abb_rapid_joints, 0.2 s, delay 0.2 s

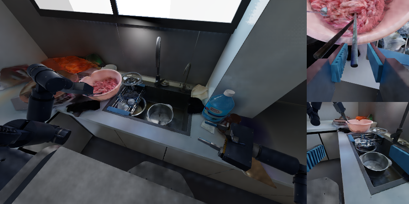R joints 145 -32 -2 126 42 0 -166, 407 -134 214, 28 93 -22, 96 -29 0, 92. L joints -104 -60 89 -133 -27 117 -30, 484 583 155, 45 10 -89, 23 -97 0, 27. Torso joints 503. Base. Head 17 50. Camera 149 24 661, 61 20 -77, 30 -95 -1
T_ROB_R: MoveAbsJ [144.9,-32.4,-1.5,126.4,41.6,0.5,-165.7], vmax, fine, tool0;
T_ROB_R: g_MoveTo 91.6;
T_ROB_L: MoveAbsJ [-103.9,-60.1,88.6,-133.2,-26.7,117.2,-30.5], vmax, fine, tool0;
T_ROB_L: g_MoveTo 27.4;
Set_torso [502.6];
Set_base [0.0,0.0,0.0];
Set_head [17.2,50.3];

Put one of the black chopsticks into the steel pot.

T_ROB_R: g_MoveTo 91.5;
T_ROB_L: MoveAbsJ [-103.6,-59.8,88.8,-133.1,-26.7,116.7,-30.6], vmax, fine, tool0;
T_ROB_L: g_MoveTo 24.1;
